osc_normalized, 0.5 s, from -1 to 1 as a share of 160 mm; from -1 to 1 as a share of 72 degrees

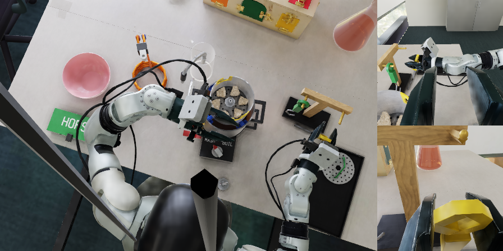R 370 -246 96, 99 -15 -5, -15 -99 -2, 27. L 233 -10 266, 4 -99 -12, -100 -4 1, 28. Camera 87 24 936, 18 7 -98, 38 -92 0

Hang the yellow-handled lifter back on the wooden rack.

[0.013, -0.006, 0.101, 0.003, 0.048, 0.006, 1.00, 0.000, 0.000, 0.000, 0.000, 0.000, 0.000, 0.29]
